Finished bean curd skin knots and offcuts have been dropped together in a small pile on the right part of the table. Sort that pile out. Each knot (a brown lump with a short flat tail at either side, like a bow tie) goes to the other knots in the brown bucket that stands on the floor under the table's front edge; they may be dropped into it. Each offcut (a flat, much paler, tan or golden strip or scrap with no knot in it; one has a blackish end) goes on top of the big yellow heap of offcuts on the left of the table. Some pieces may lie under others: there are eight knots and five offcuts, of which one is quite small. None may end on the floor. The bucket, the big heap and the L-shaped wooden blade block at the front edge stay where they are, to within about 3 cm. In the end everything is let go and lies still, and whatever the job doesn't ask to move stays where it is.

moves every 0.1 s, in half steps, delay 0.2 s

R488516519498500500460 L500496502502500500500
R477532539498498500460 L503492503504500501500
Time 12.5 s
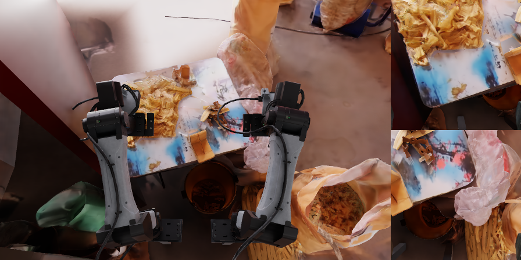C561 R554668349501589546600500498089 L452665348504587550600498496098

R459560573496496501460 L504480507510502499500
R445580599494496501481 L507470511516504500500
R440590614496498501490 L510454516523504500500
R442592620498502500500 L515440519529506499500
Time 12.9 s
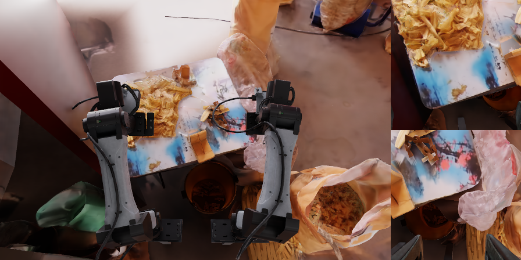C561 R547679358498591541600500504041 L452664349504585552600498496098

R444590620502502500500 L520428522534508497500
R442588620502502501500 L522424521536508497500
R441592618502502501500 L522426521536508497500
R441594616500502502500 L522428523536508497500
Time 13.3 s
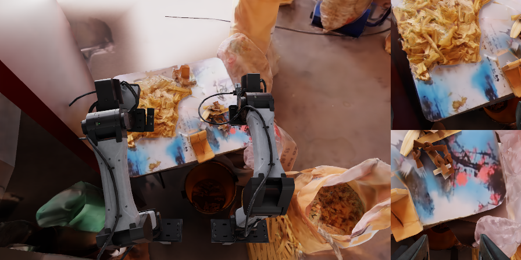C561 R537696375497593537600501506041 L454656352505578563600499493098

R444582611502500501500 L520434522534508497500
R445568609507500502500 L518438520532508496500
R458542585509500502500 L514446515526506495500
R468526562509502502500 L513454511522504496500
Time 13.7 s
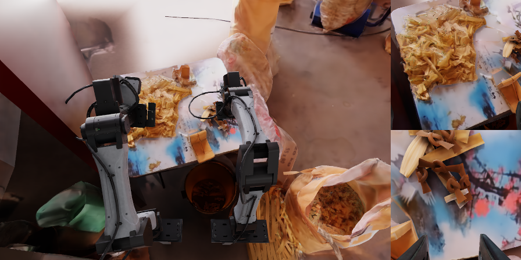C561 R530712388496594533600501508041 L455650355507570571599500490098

R483504537506502500500 L510464506516502498500
R489492523506502500500 L509472504512502497500
R492490517 L508476500510502498500
R492494510 L506478500510502498500
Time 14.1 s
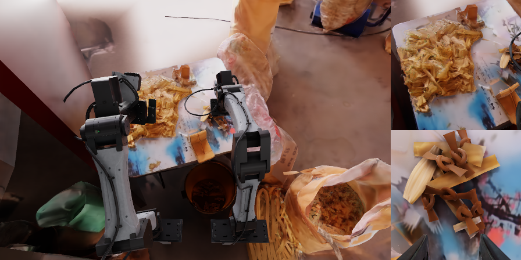C561 R527716395496594535600502508041 L456647356508566575599501489098

R492494508 L506478500510502498500
R492494508 L506480499508502498500
R492496508 L506482499508502498500
R495500503 L504486499
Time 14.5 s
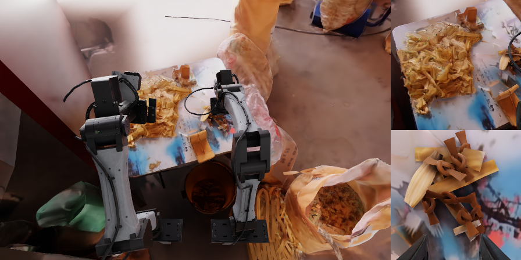C561 R527715396496593536600502508041 L456646357509564576599500488098

R498504500 L504492499
R501504498
hold
hold
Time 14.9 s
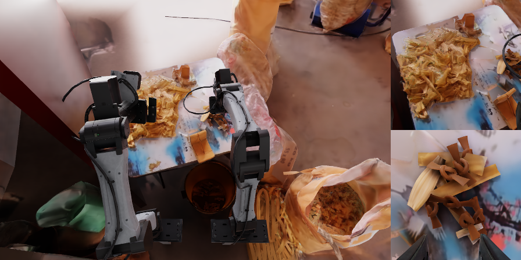C561 R526715397496593536600502507041 L457644356510562578599500488098

hold
R496502509497482495492
R492502518495464489492
R488510534491432482500
R485518537487406474500
R484532533482390470500
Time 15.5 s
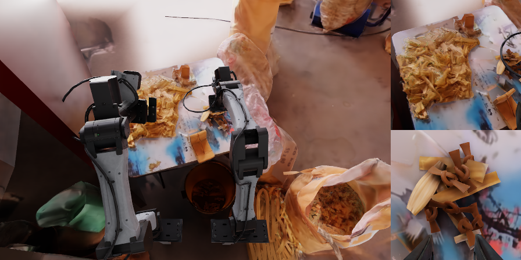C561 R525715401496593536598497518033 L457644356510562578599500488098

R485544522479380468500
R486552503478382469500
R490554492476386471500
R491542482478408479500
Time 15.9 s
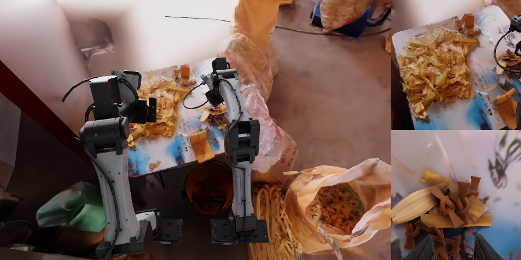C561 R523719412495596529575485564033 L457644356510562578599500488098

R492532477481430484500
R493520471483454492500
R493510473486472495500
R495506479491482498500
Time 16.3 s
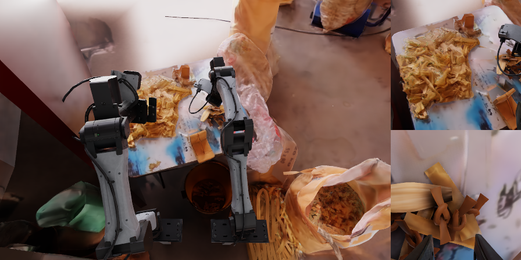C561 R521725412495598521545484588033 L457644356510562578599500488098

R495506481492488500500
R497508482492492500500
R496504484492494502500
R497504486494494501500
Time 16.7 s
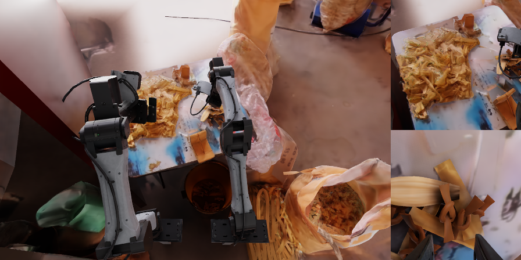C561 R521725412495598519541484590033 L457644356510562578599500488098

R496502491
R495504495
R497502497
hold
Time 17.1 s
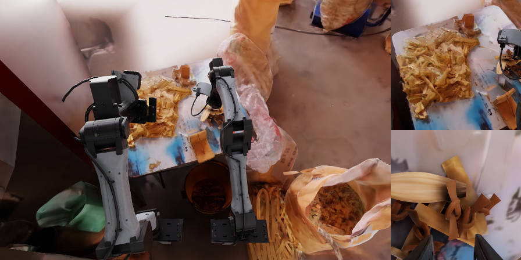C561 R521726410495598517539486591033 L457644356510562578599500488098

R498494500
R499494502
R499494502
R499492504
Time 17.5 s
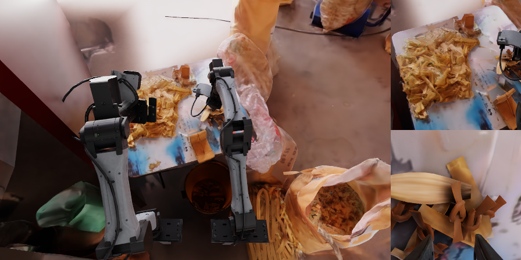C561 R521727409494599515539488591033 L457644356510562578599500488098

R499492504
R500492502
R500492502
R500492502
R500490502
R500490502
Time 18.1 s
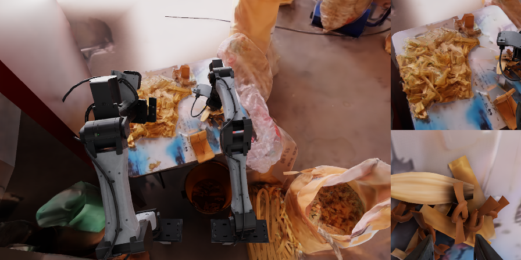C561 R521727409494599515539488591033 L457644356510562578599500488098

R500490502
R500490502
R500494502
hold
hold
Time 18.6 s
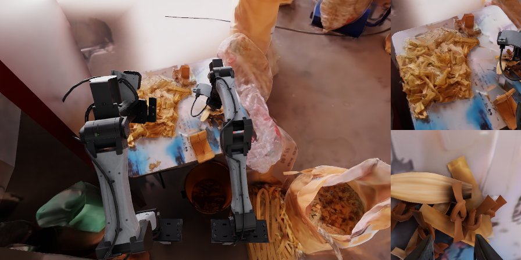C561 R521726409494599516539488591033 L457644356510562578599500488098

hold
R500510506499500502495
R499520511497498505495
R497542513496496507500
R498582507487496507500
R503610497481496505500
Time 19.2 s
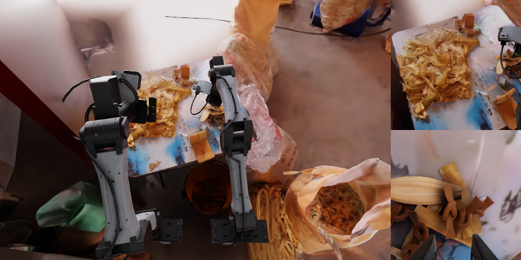C561 R520721413492597522539482591029 L457644356510562578599500488098

R505616495480498501500
R506598492482498501500
R507578496488500501500
R509564496488500501495
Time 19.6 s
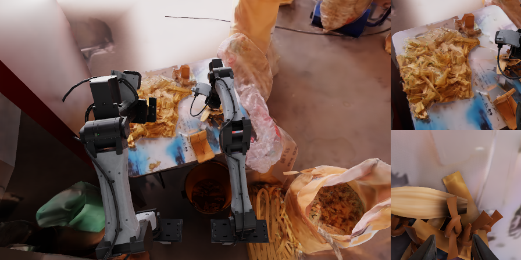C561 R518730412490598517537488592029 L457644356510562578599500488098

R509558494485500500495
R509546496487500499493
R510546491487500499493
R512550481483500498493
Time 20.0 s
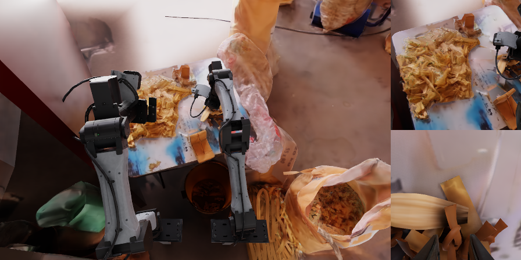C561 R518732415489598518537487592023 L457644356510562578599500488098

R512550481484500500493
R510528483491500498493
R510494489500502498494
R508442490509502494495
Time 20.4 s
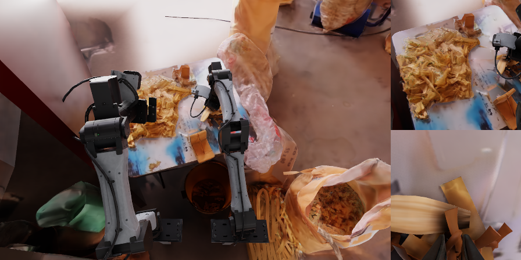C561 R518737412490599512537492593012 L457644356510562578599500488098

R510408483510502491495
R512390468514504488495
R514376457520504489495
R510390460522504490500
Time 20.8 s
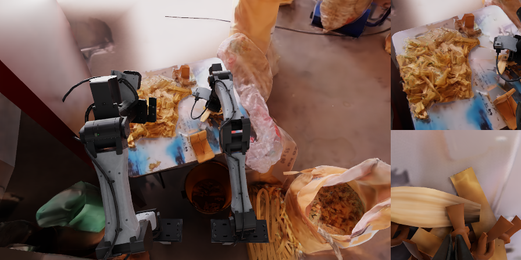C561 R520732409492599512537492593000 L457644356510562578599500488098

R503408481527504491500
R497440505523504494500
R497468511516504496506
R497478513514504497500
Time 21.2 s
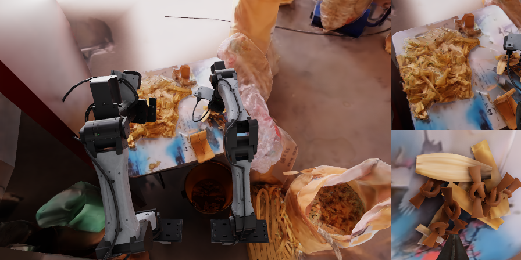C561 R522720401495599516537487592000 L457644356510562578599500488098

R499478511512504497500
R498476509510504498500
R497468511512502497500
R497468511512502497500
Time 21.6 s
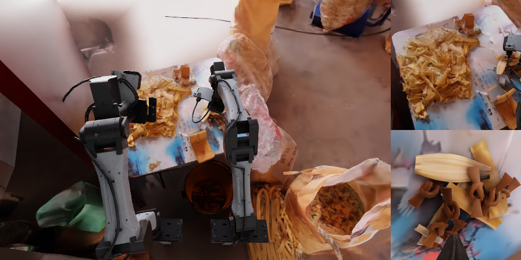C561 R522721401496599516537486592000 L457644356510562578599500488098

R496470509510502499500
R498476507508500500500
R499488504
hold
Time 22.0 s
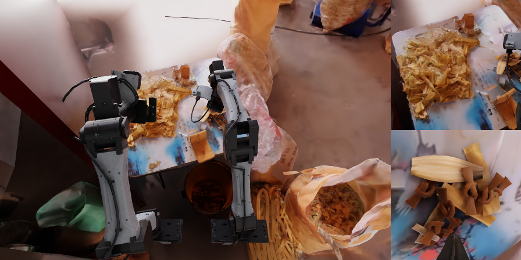C561 R521717402497598521538481591000 L457644356510562578599500488098

R500506500
R500506500
R500506500
R500506500
R500506500
R500506500
R500506500
R500506500
R500504500
R500504500
R500504500
R500506500
R500506498
R500506498
R501526518494492500532
R502548539487484499532
R503564536485482500519
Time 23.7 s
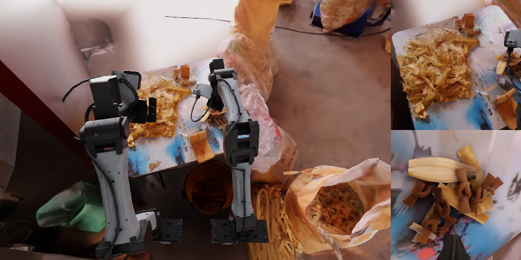C561 R521716403497597522537480591013 L457644356510562578599500488098

R505574511479482499500
R510552481479488499500
R511520485488494501500
R509504487494498501500
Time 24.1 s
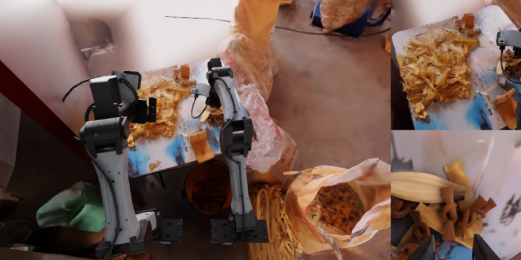C561 R520726410496598518528484595031 L457644356510562578599500488098

R508502490
R508502492
R508500492
R507496494
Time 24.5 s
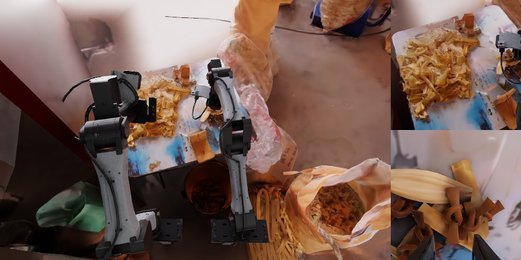C561 R520727409496599516527486595031 L457644356510562578599500488098

R505496495
R501494496
R498488500
R498486500
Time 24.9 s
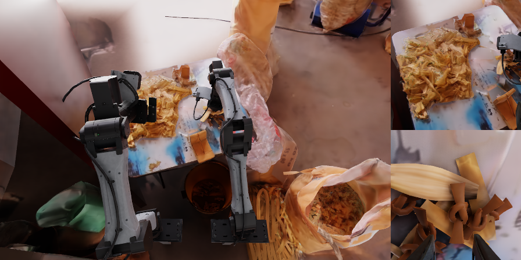C561 R521728408496599514528488595031 L457644356510562578599500488098

R499486502
R499488502
R498492500
hold
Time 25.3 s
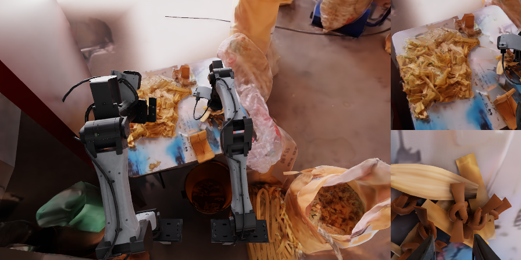C561 R521727408495599515528487595031 L457644356510562578599500488098

hold
hold
hold
hold
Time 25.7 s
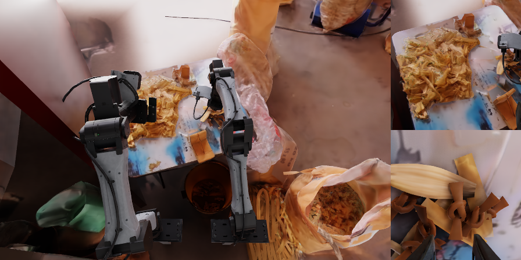C561 R521726408495599515528487595031 L457644356510562578599500488098

R501514504496500499500
R501524510494500500500
R502548514492500500500
R502592508485500498500
R504616491477500498500
R506610490479500497500
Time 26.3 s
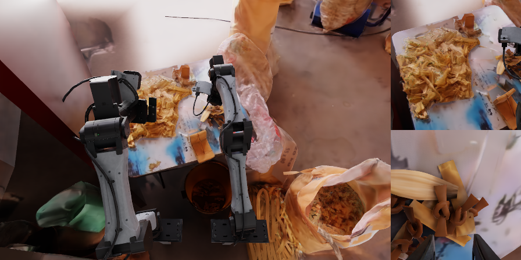C561 R521726412495598517528485595031 L457644356510562578599500488098

R504586493485500498500
R503570497491500498500
R504562499494500500495
R504548501496500499495
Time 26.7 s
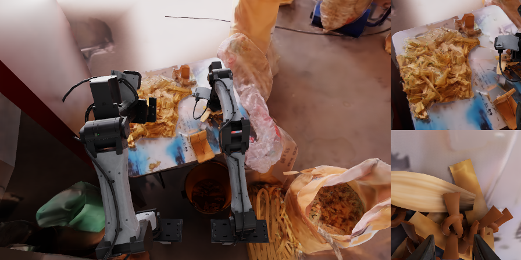C561 R521734410496599512528490596031 L457644356510562578599500488098

R502524508500500500493
R502516510502500500493
R504516507500500500493
R504516509502500500493
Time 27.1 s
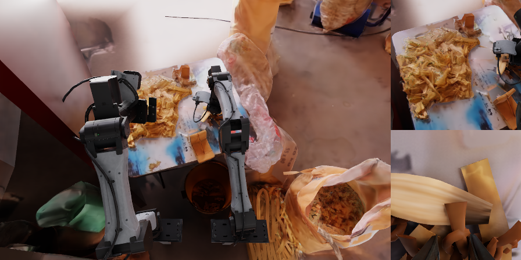C561 R521738409495600509527493596022 L457644356510562578599500488098

R504498507504500499493
R504478507506502499495
R505444497510502498495
R505412488514502498506
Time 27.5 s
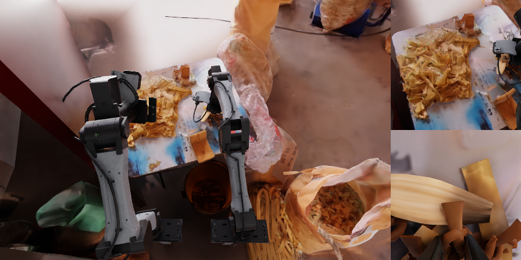C561 R521738409495599509527492596020 L457644356510562578599500488098

R507388471518502497500
R507376461522502496500
R505404462518502497500
R503436470516502496500
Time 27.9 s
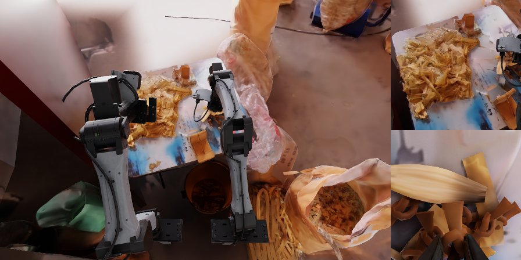C561 R521725405495599515527486595019 L457644356510562578599500488098

R502476485507502496500
R502498491
hold
R499502496
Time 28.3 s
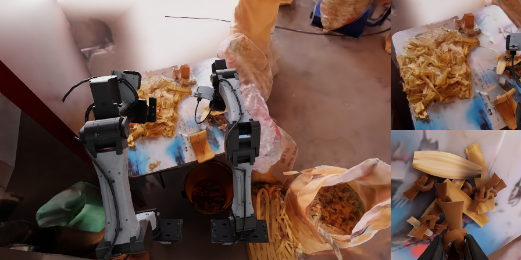C561 R522717402496598521527481594019 L457644356510562578599500488098

R499502494
R498502492
R498502492
R497500495
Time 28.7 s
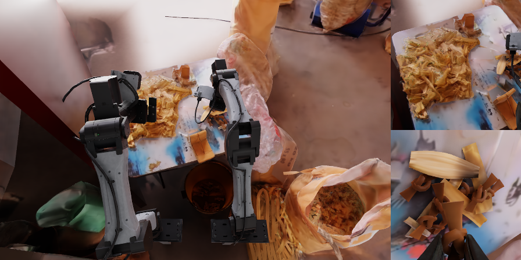C561 R523717402496598522527480594019 L457644356510562578599500488098

R495496497
R497494497
R500494498
R500494500
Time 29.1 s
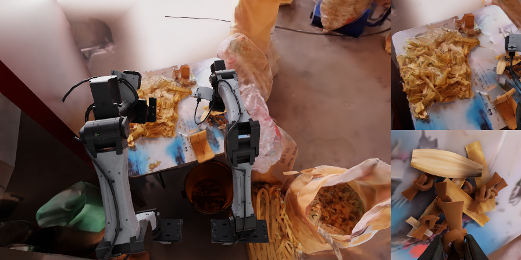C561 R522718402497598521528481594019 L457644356510562578599500488098

R500494500
R500494500
R500494502
R500496502
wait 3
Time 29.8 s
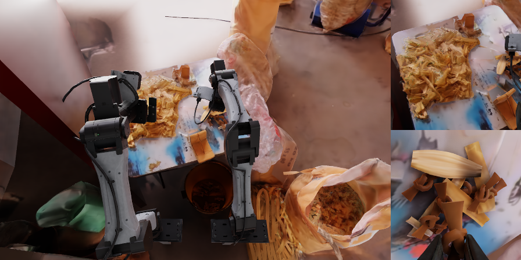C561 R522717401497598521528480594019 L457644356510562578599500488098

R500494469
R501490438498498500500
R500486386496496501500
R495480361498494500500
R493492343496494501500
R492502341496494501500
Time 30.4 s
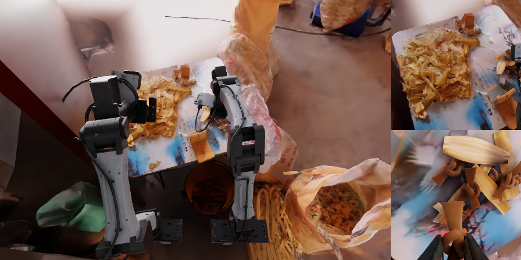C561 R523715385498598518527483595019 L457644356510562578599500488098

R495518344494494501500
R497530342494494500500
R498536354494496500500
R496540363492496500500
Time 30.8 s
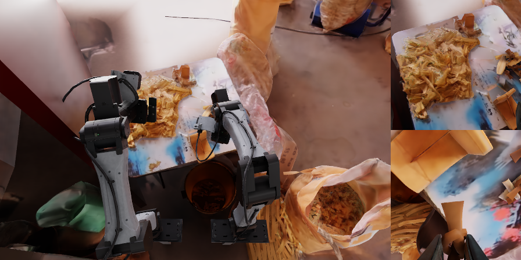C561 R523714356497599515523486596019 L457644356510562578599500488098

R498536402494498500500
R499532432494500500500
R500524467494502500518
R501518487494502500518
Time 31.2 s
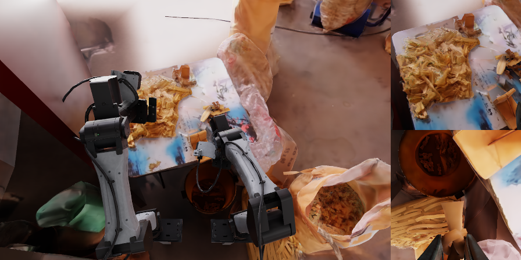C561 R522718336496599514520487597019 L457644356510562578599500488098

R499516496494502500512
R499516496
R499516496
R499516496494500500500
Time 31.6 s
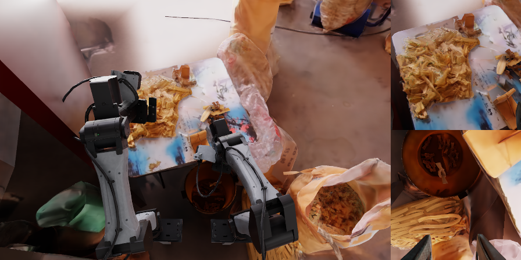C561 R522718335496599514521487597037 L457644356510562578599500488098

R501516496494500500500
R501514496
R499508496
hold
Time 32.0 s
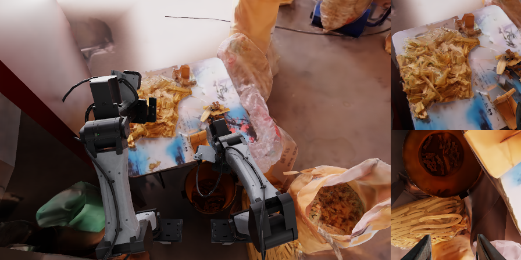C561 R522720335497599512521488597037 L457644356510562578599500488098

hold
hold
R499494529498498500500
R501486560
R501478615498494499500
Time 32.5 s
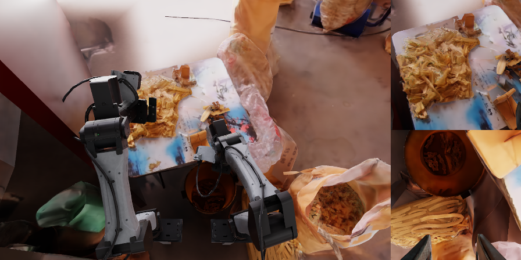C561 R522720335497599511521490597037 L457644356510562578599500488098

R503468656500492498500
R503476675497490497500
R507488672493488498500
R508502661491486496500
